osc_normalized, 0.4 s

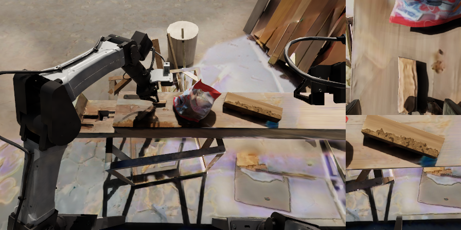R 272 -346 309, 46 0 -89, -2 -100 -1, 98. L 456 39 63, 5 -38 -92, -100 -7 -2, 60. Camera 53 -39 585, 50 2 -86, 2 -100 -1

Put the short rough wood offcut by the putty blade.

[0.000, 0.000, 0.000, 0.000, 0.000, 0.000, -1.00, 0.005, -0.031, -0.070, -0.003, 0.003, 0.010, -0.19]
